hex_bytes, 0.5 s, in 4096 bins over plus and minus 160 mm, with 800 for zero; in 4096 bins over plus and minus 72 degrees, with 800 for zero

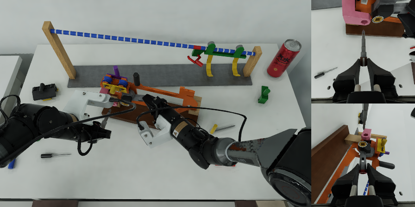R -26 573 341, -63 19 76, -24 -97 4, 18. L -168 585 245, 26 93 26, 95 -19 -26, 18. Camera 705, -1 87 50, 100 1 0

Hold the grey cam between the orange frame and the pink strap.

80080E7FC800800800F31800800800800800800F49
